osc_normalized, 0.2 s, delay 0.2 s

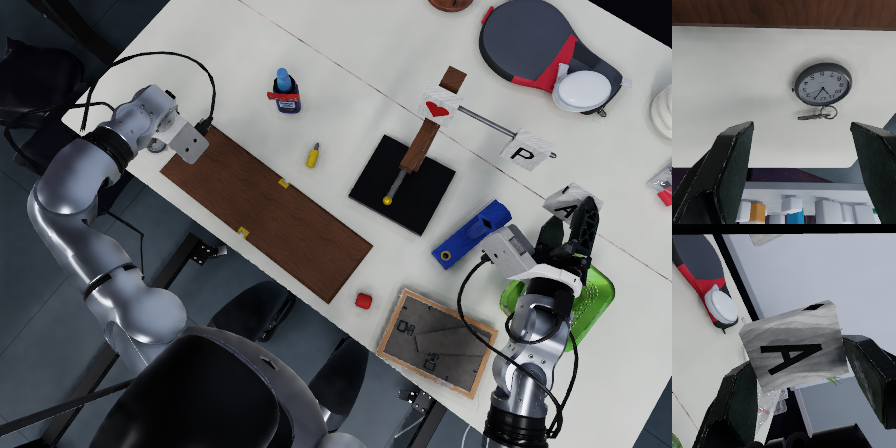R 427 -196 262, 97 21 -14, 16 -9 98, 56. L 231 420 52, -2 39 -92, -100 -1 1, 54. Camera 137 -44 833, 18 13 -98, 59 -81 0

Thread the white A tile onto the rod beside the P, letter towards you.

[-0.005, 0.074, -0.004, -0.006, 0.002, 0.004, 0.62, 0.000, 0.000, 0.000, 0.000, 0.000, 0.000, -0.36]
